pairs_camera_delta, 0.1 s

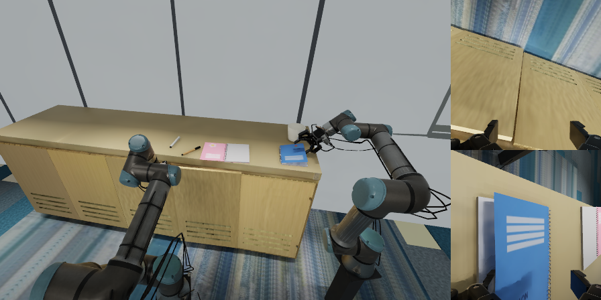R 428 -8 1288, -70 54 46, -69 -66 -28, 88. L -352 117 1122, -7 47 88, -99 10 -13, 88. Camera 719, 1 -85 -52

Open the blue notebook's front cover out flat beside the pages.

R: position x=-5 y=-17 z=-9
